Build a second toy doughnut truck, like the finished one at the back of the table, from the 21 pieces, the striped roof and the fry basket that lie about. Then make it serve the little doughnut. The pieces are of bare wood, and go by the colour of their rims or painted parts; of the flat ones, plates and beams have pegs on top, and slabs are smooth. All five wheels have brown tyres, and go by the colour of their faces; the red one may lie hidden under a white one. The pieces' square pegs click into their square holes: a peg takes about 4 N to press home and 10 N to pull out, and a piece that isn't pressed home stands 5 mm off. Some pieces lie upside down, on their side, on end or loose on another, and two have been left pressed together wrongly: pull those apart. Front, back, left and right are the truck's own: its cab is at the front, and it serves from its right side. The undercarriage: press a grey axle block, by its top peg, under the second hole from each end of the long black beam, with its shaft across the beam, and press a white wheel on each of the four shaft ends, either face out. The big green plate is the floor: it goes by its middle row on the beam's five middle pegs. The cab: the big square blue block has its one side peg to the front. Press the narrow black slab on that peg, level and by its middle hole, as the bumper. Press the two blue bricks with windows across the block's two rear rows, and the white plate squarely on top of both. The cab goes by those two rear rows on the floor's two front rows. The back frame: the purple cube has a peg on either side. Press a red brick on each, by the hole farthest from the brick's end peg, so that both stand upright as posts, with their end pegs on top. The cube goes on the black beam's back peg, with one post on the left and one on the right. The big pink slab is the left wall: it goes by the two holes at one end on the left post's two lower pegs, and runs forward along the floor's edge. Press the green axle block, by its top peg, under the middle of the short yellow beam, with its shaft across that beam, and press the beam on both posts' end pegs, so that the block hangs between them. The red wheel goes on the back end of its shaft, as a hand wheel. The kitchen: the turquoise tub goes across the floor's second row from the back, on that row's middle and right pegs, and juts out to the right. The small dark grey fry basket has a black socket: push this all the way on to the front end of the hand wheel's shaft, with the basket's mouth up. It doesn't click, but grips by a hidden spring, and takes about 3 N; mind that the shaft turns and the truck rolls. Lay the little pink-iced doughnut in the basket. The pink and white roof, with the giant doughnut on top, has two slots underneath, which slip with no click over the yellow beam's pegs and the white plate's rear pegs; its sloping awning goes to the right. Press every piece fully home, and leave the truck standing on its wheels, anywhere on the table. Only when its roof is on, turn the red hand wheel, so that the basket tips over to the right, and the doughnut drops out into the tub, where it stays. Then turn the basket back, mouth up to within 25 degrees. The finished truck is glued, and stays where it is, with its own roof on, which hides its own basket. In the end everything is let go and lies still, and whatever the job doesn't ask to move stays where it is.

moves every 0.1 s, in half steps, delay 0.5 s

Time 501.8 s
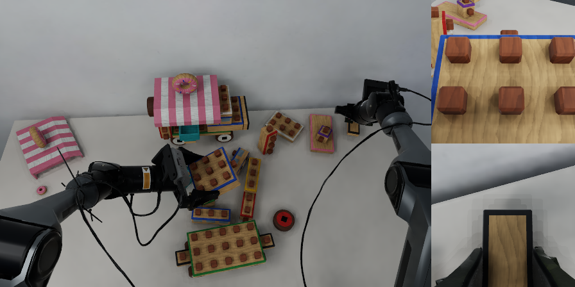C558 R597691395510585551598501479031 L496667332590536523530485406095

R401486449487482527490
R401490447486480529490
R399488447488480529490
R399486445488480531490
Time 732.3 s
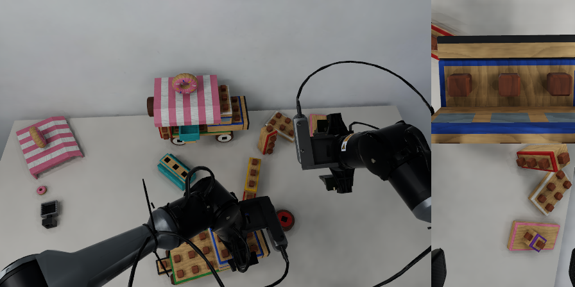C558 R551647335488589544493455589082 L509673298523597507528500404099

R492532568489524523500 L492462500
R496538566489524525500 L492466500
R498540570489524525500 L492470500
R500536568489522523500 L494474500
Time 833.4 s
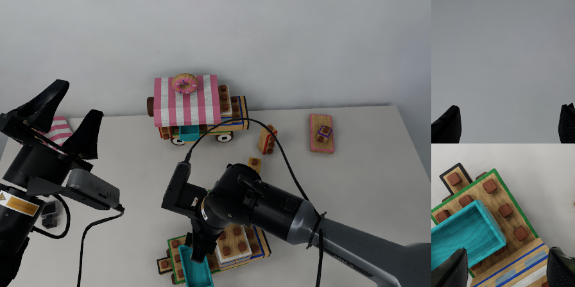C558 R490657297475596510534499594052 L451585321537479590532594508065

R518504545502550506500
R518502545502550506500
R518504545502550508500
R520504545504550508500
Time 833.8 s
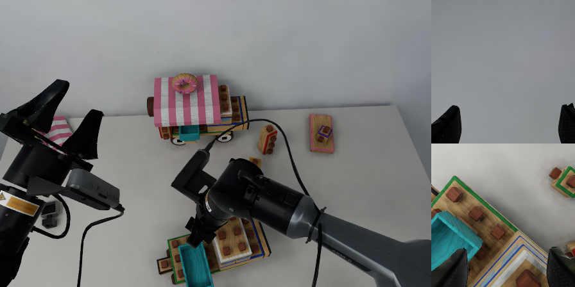C558 R492658303479596516559500581052 L451585321537479590532594508065

R520502545504550508500
R522504543504550506500
R524506541504550506500
R524504541504550508500
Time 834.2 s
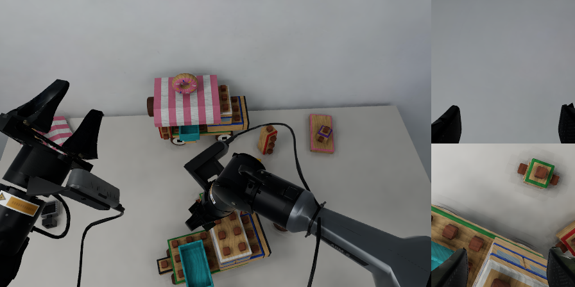C558 R495659309482596521579501561052 L451585321537479590532594508065

R524504543506550508500
R526506543506548508500
R528510544506548508500
R538528546502546504500
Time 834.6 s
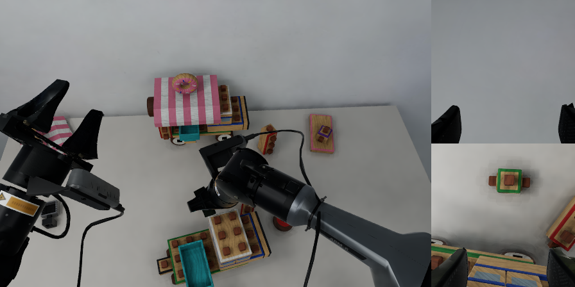C558 R498660316487595528594503534052 L451585321537479590532594508065

R547544549500542500500
R544546542498532498500
R546552537496524496500
R542550530496516496500
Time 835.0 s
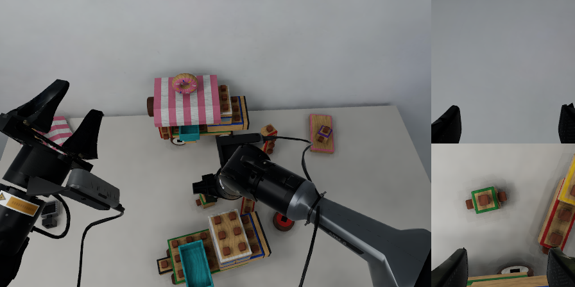C558 R501660321491594532599506510052 L451585321537479590532594508065

R541550526496512494500
R537544522496508494500
R523528515498506496500
R519524513
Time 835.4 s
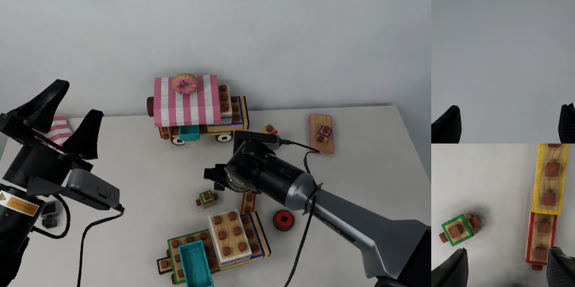C558 R508667328498595532599505489052 L451585321537479590532594508065

R515522513500502498500
R515522513
R515522511500502498500
R514520509
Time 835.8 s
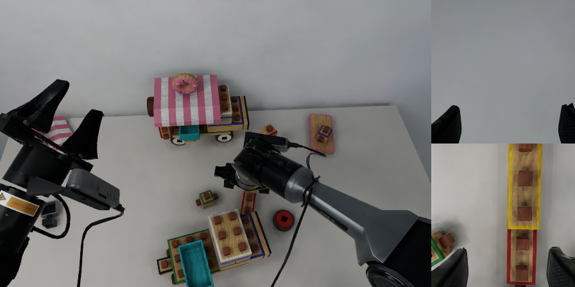C558 R514674331503596528599502483052 L451585321537479590532594508065

R510514509500502498500
R508514508
R506516508
R505516510
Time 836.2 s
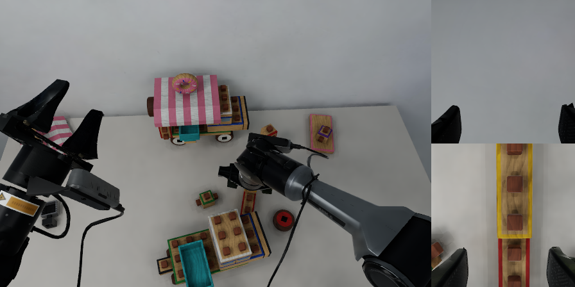C558 R516677332504596528598501482052 L451585321537479590532594508065

R506512508
R506508506
R506504504
R506504504
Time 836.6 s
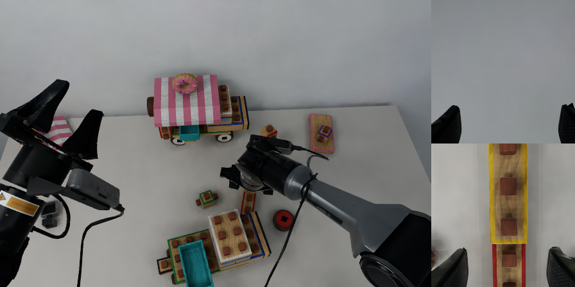C558 R517679332505596527598500481052 L451585321537479590532594508065

R506504504
R504504506
R504502506
R504502506
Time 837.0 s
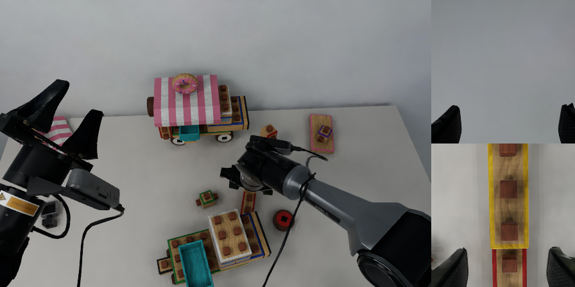C558 R517681333505596527598500481052 L451585321537479590532594508065

R504502506
R504502506
R504500506
R504500504
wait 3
R502506502 L514508503498506504500
R502512504 L526518507498512508500
R504522506 L550534511497522512491
R504530508 L568544510497530516491
R504524508 L558536505497524514495
R502524506 L562546499495526516493
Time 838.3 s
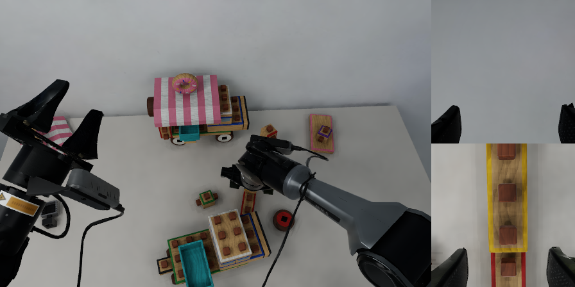C558 R517681333505596528598500481052 L451585321538480590532595508065

R502524506 L566556498493530518493
R500520506 L560548495495528516500
R500518506 L563556491493530514495
R502518504 L567562488491534514495
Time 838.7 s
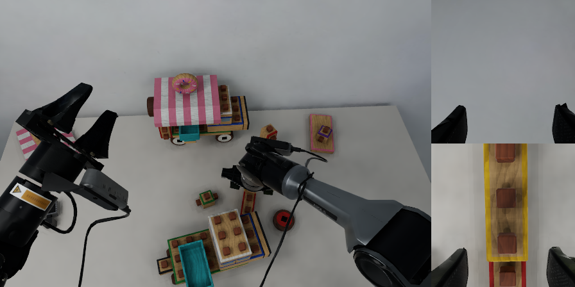C558 R517684335505596528598500481052 L459591324549485586526597503057

R502514504 L557554487493530512500
R502512502 L559558481493532514500
R500510502 L561564475491534514500
R500508500 L553554475491528512500
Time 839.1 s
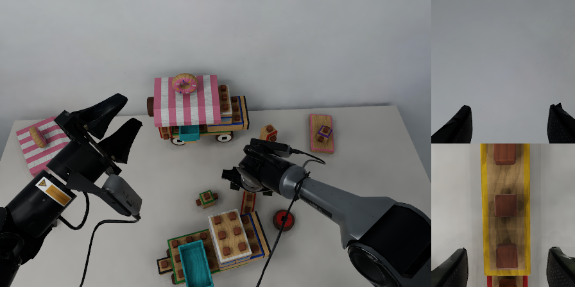C558 R518687335505596528598500481052 L467598325560492579517598497049

R500506500 L554558471491530512500
L556564467489534511500
L546554468492530508500
R502502500500500500460 L546558462489532509500
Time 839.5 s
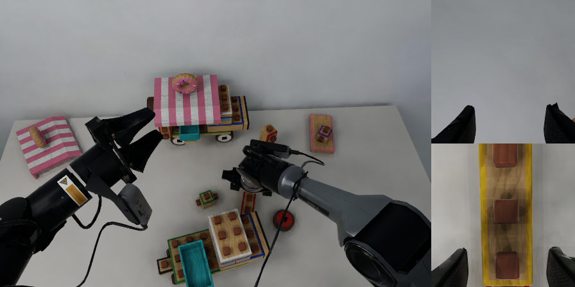C558 R518689336505596528598500481052 L476606323573499569510599491046

R502502500500500500460 L550562457489534509500
R502502500498500500462 L542552460490530507500
R500500500498500500470 L541556454490532507500
R500500500500500500470 L541560448487536509500
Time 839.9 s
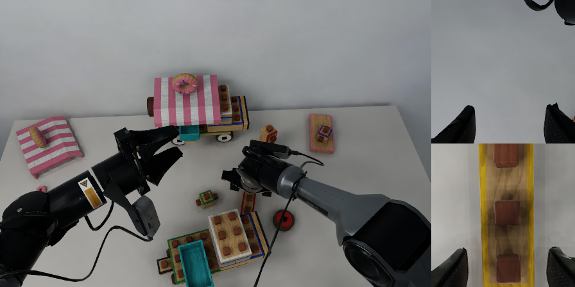C558 R518690336505596528598500481052 L484615320582507556502599485046

R502500500500500500470 L535550454490530507500
R500502500 L531550452488530507500
R500502500 L531552448488530507500
R502490498 L535546454488526505500
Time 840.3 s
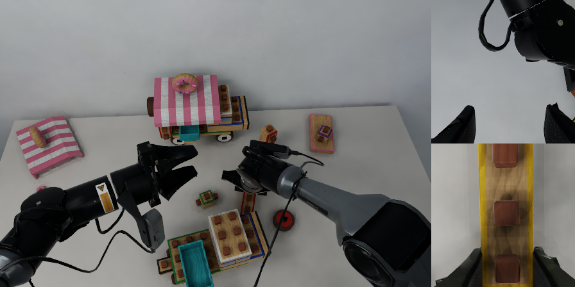C558 R518690336505596528598500481031 L491623314590514541494598480046

R502480498 L534538464490520503500
R500452502500502500490 L529524478494512500500
R500424506502502502490 L523514485496508500500
R486402507507502510490 L515508491
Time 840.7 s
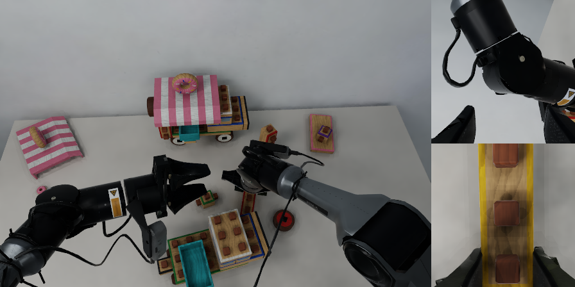C558 R518690336505596528598500481031 L496631308594520526486596476046

R472396508513502519490 L508504494
R468412504511502521490 L506502496
R448430493510502531490 L504500498
R431446484510500539490 L504500498
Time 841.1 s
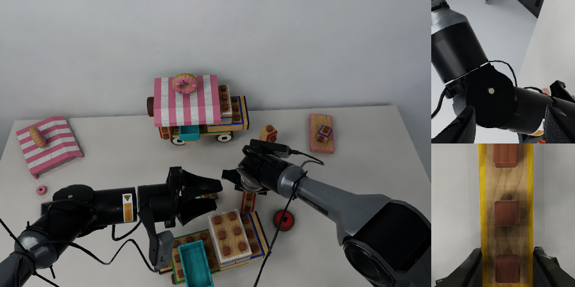C558 R517686337506596528598500480031 L500634305596522519483595474046

R417448478512500547490
R409446477513500553490
R411440475513502555490
R415434475513504555490
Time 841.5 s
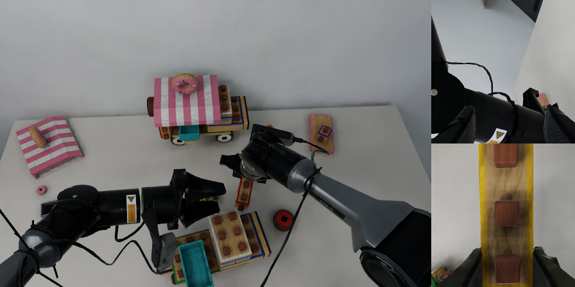C558 R514674339497594534597511478031 L501635304596523518483595474046

R421428476511506555490
R427424476511506555490
R435420473509508555490
R439418471509508555490
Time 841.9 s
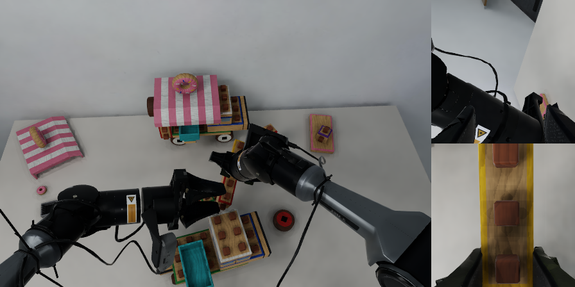C558 R503667336475589539591535478031 L501635304596523518483595474046

R450418463503510554490
R465438472502508538490
R479456483501504524490
R488472493503502512490
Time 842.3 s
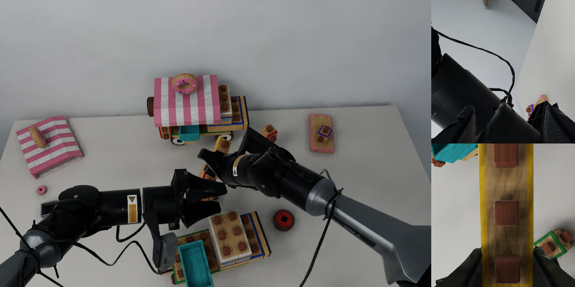C558 R492658332455577545577559476031 L501635304596522518483595473046

R492478496504500508490
R492478496504498506490
R490476497504498506490
R492476498504498506490
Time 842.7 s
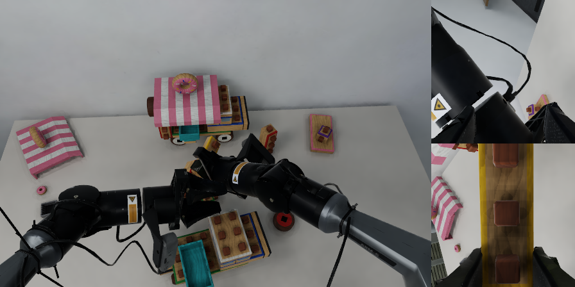C558 R487651328443567548563573473031 L501635304596522518483595474046

R492476498506498506490
R492476498506498504490
R492476498506498504490
R492476498506498506490
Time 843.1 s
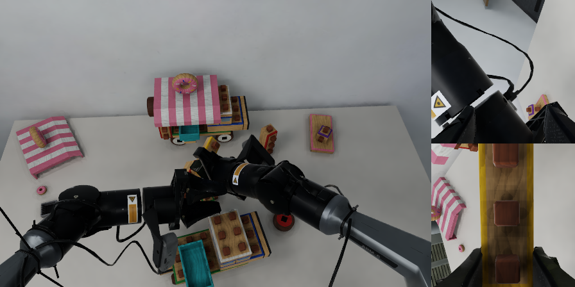C558 R487651328443566548562573472031 L501635304596522518483595473046

R492476498506498506490
R492476498506498506490
R492476498506498504490
R492476498506498504490
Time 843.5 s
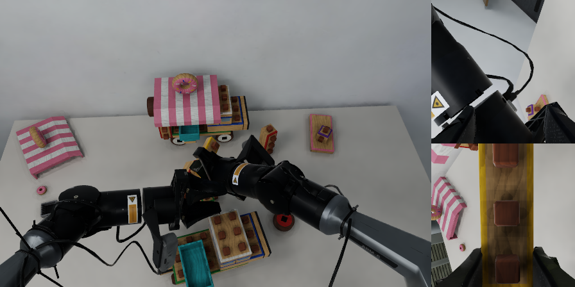C558 R487651328443566548561574472031 L501635304596522518483595473046

R492476498504498506490
R492476496504498506490
R492476496504498506490
R492476498504498504490
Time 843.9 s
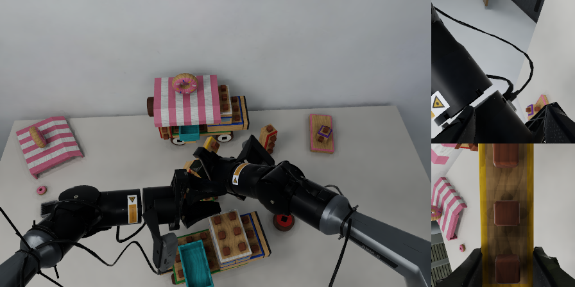C558 R487651328443566548561574472031 L501635304596522518483595473046

R492476498506498504490
R492476498506498504490
R492476498504498506490
R492476498504498506490
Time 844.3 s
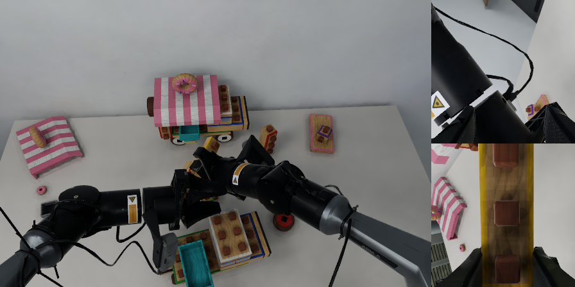C558 R487651328442566548561574472031 L501635304596522518483595473046

R492476498504498504490
R492478496506498504490
R492478498506498504490
R492476498504498504490
R492476498504498504490
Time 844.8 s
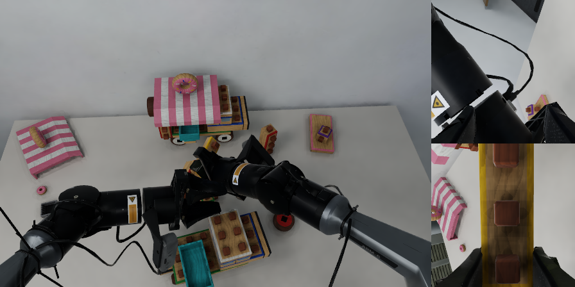C558 R487651328442566548561574472031 L501635304596522518483595473046

R492476498504498504490
R492476498504498504490 L494484498508496500500
R492476498504498506490 L490470495514494499500
R492476498504498504490 L480442491524486499500
